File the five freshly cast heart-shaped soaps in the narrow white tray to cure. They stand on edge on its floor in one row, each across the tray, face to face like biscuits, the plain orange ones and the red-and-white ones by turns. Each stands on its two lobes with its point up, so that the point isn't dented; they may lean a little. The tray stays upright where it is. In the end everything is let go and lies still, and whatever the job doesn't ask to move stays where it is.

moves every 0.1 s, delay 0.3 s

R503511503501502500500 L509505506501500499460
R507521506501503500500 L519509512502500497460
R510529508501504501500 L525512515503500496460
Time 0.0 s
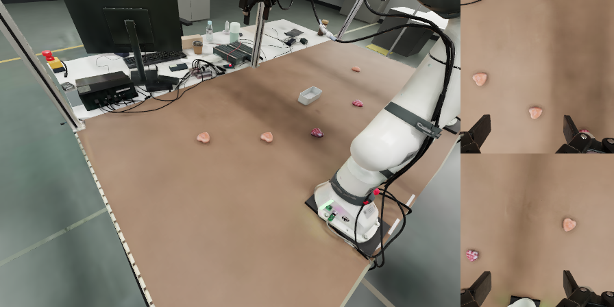C548 R728555605510599489564502577088e798502525 L528557458502600504578496562088e598502360

R510527507501504501500 L523510513503500497471
R508525505502504501500 L522510512503499497482
R508525505502503501500 L524511514503499497492
R509526507502503501500 L524511514503500496500
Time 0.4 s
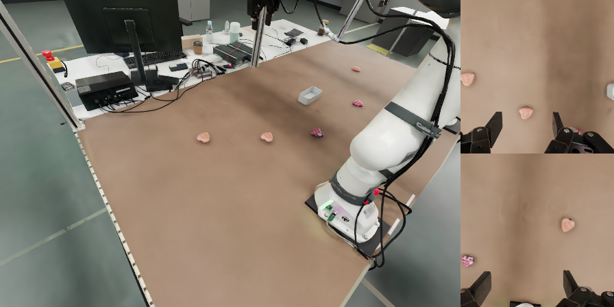C548 R731563608510599490568501574088e800501524 L535561463506600506578492562059e599501360

R510525507501504501500 L523510513504500496500
R509526507501504501500 L523509513503500497500
R508525506501503501500 L523510514503500497500
R508525506502503501500 L524511515503500497500
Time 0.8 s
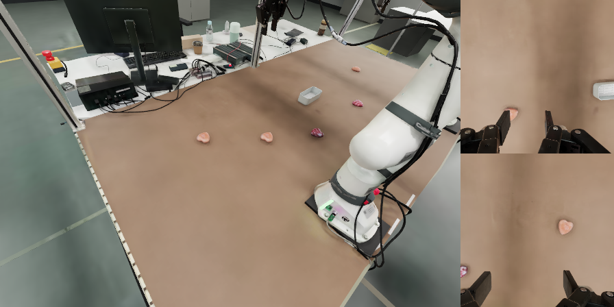C548 R734574610508599491571500570088e802500522 L545565468511599510577485562046e600501359

R508525506502504501500 L522511514503499496500
R509526506502504501500 L522511513503499497500
R510526507501504501500 L523510514503500497500
R509526507501503501500 L523511514503500497500
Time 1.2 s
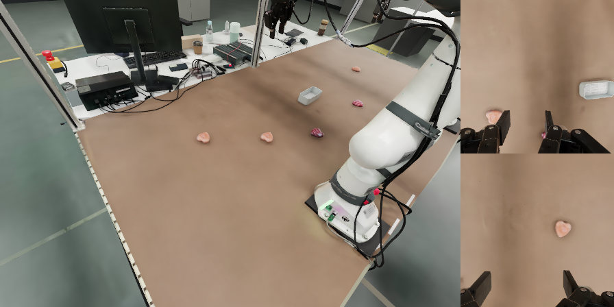C548 R737585613507599493575500566088e802500523 L554570474515598514577479561046e602501359

R507525507501503501500 L523510513503500496500
R507526507501503501500 L522510514503499497500
R508526507501504501500 L522511515502499497500
R508526507501504501500 L523511515502500497500
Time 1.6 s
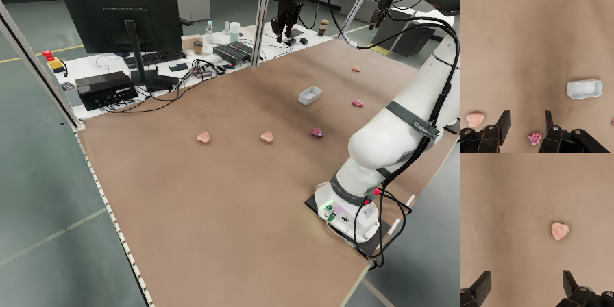C548 R741595616506600494578499562088e803500523 L564574480520596518576474560046e603501360

R507526507501503501500 L522511515503500497500
R507526507501503501500 L522510514503500497500
R508526508501503501500 L523511514503500497500
R508526508501503501500 L523510515502500497500
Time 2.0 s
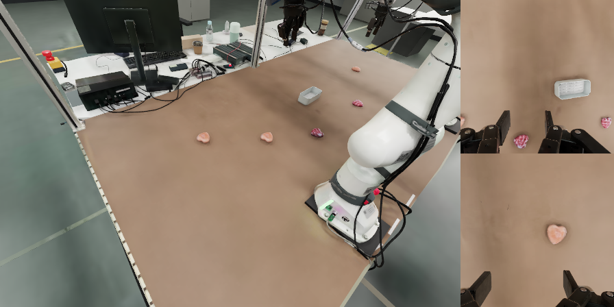C548 R744606619505600495581499558088e802501526 L573578486524595521574468559046e603501362

R508526507501503501500 L522511515502499497500
R507526507501503501500 L522511514502499497500
R508526507501503501500 L522511514503500497500
R508526508501503501500 L522511514503500497500
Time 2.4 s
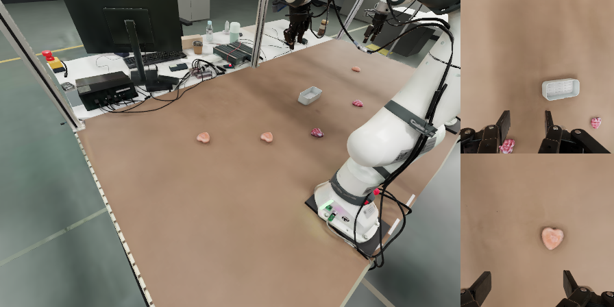C548 R748617622504600496584499555088e800502529 L583583491528593524573463558046e604502364

R508526508501503501500 L522510515503500497500
R507526507501503501500 L522510515502500497500
R507526507501503501500 L523510515502500497500
R507524507501503501500 L522510514502499498500
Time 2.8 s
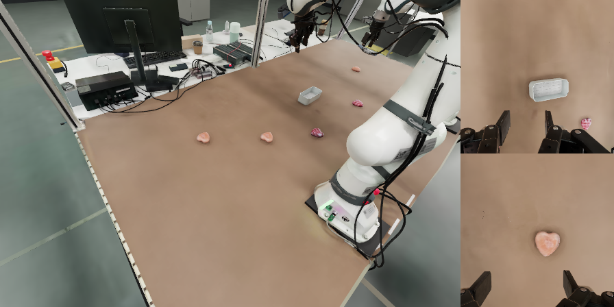C548 R751628625503600497586499551088e798504533 L592587497532591527571459557046e604503367

R507522507501503501500 L520509513503499498500
R505518505 L516507510502500498500
R504515504501502501500 L512506509502500497500
R504512504501503501500 L510505508502500497500
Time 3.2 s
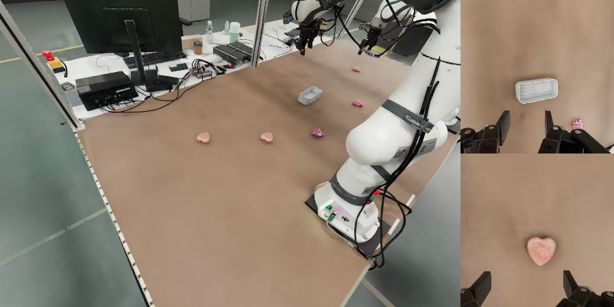C548 R755638628502600498588499547088e796507538 L601592503535589529569455556046e605504370

R505512504501503501500 L511505508503500497500
R502508502 L508503505
R501508502 L506503504
R501507502500501500500 L506502504
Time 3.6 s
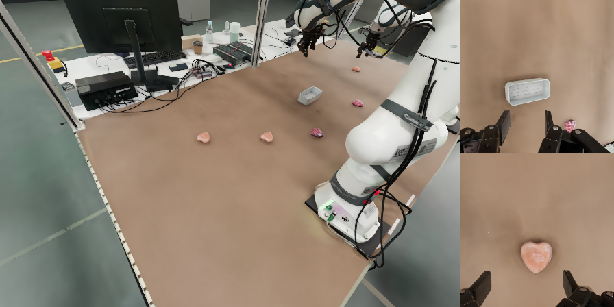C548 R757644629501600499590500543088e794509541 L606594506538587532567451555046e605505372

R502508503 L507503506501500499500
R501505503 L504502504
R501504502500501501500 L503501503
R502505502 L505501503501500499500
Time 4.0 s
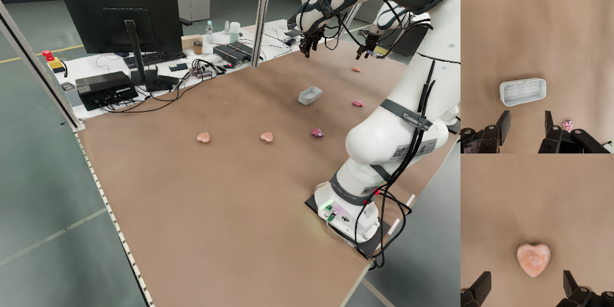C548 R758647630501600499591499542088e793510542 L609596508539586533567449554046e605505373

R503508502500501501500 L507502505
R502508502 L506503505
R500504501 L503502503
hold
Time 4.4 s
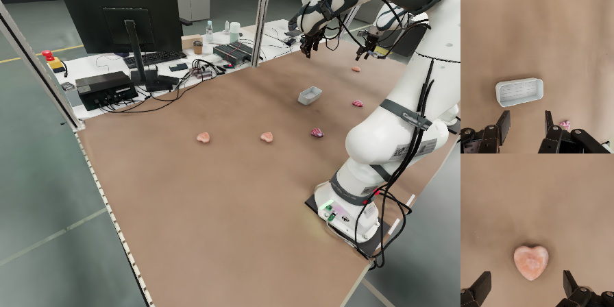C548 R758649631500600499591500541088e793511544 L611596509540585533566448554046e605506374

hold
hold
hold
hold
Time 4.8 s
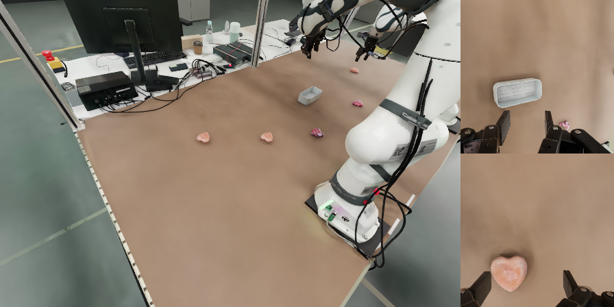C548 R759651631500600499591500541088e792511545 L612597510540585534566448554046e605506375

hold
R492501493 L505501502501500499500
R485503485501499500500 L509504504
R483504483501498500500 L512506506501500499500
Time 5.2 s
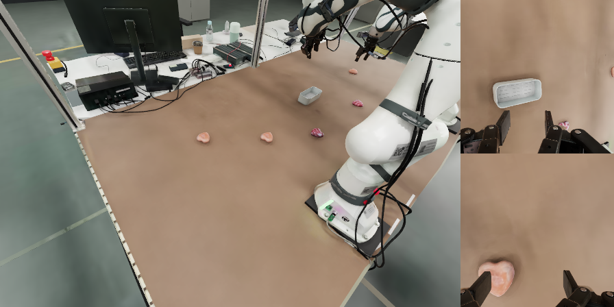C548 R759651631500600499591500541088e792511545 L612597510540585534566448554046e605506375

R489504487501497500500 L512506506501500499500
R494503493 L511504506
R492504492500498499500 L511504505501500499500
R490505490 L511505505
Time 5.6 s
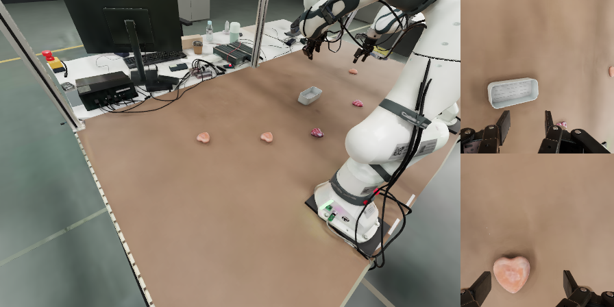C548 R753652626499600500590501543088e791511543 L616599511541584535565446553046e606507376

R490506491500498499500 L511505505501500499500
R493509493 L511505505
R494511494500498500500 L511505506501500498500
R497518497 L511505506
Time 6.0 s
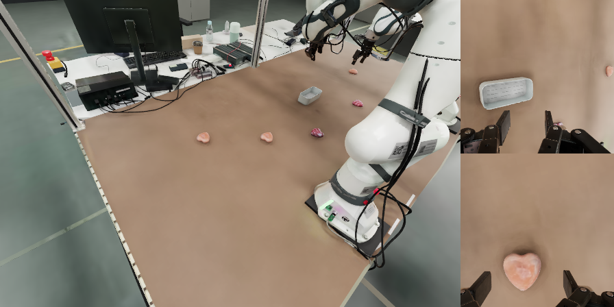C548 R749654622500600500589500545088e790511543 L620601513542583536565445553046e606508378

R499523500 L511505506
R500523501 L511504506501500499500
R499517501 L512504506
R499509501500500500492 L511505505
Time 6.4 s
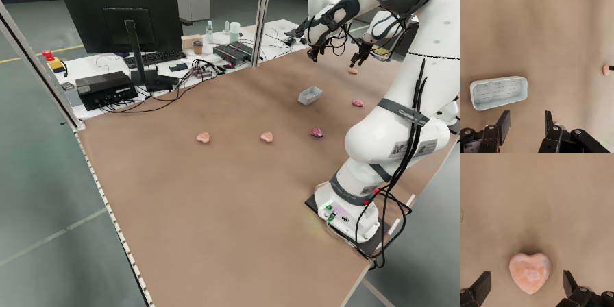C548 R747659620500600499588500547088e788513544 L625603515544582536563443552046e607509380

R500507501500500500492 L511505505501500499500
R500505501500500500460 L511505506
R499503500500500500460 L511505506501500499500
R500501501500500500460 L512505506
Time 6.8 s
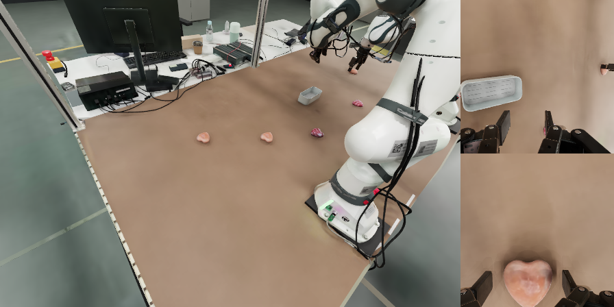C548 R748665620500600500588500547083e786516547 L629605518545581537563442552046e607510382

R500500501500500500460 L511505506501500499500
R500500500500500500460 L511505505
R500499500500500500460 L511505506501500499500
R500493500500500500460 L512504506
